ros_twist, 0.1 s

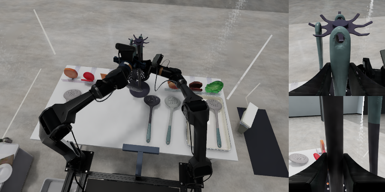R 504 41 258, 29 96 -2, 96 -29 1, 19. L 426 58 388, 94 -13 -32, -14 -99 -2, 22. Camera -133 -40 913, 54 4 -84, 11 -99 3

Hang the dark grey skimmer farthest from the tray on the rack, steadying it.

right_twist: {linear: {x: 0.000, y: 0.000, z: 0.000}, angular: {x: 0.00, y: 0.00, z: 0.00}}
right_gripper: {position: 0.000}
left_twist: {linear: {x: -0.002, y: 0.001, z: 0.006}, angular: {x: 0.00, y: 0.00, z: 0.00}}
left_gripper: {position: 0.000}
